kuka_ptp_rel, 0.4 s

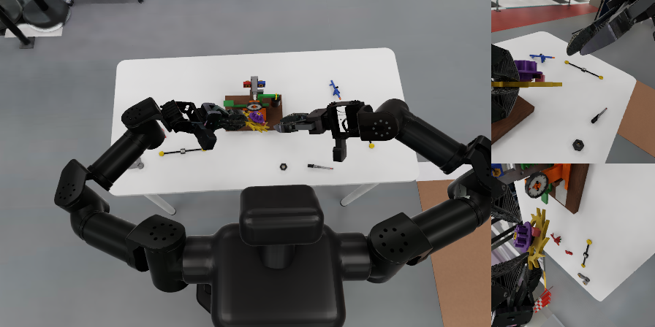R joints -75 -66 78 -115 68 -39 -2, 425 -50 254, 22 80 -56, -63 55 55, 44. L joints -52 61 -61 -105 -2 -23 -42, 447 58 228, 18 -80 -57, -50 42 -75, 6. Camera -24 57 1250, 30 0 -95, -2 -100 -1

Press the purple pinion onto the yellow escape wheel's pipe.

R: GRIP(44.7)
L: PTP_REL {A1 -7.59, A2 -8.61, A3 -0.52, A4 19.05, A5 13.10, A6 1.58, A7 -17.43}
L: GRIP(0.0)
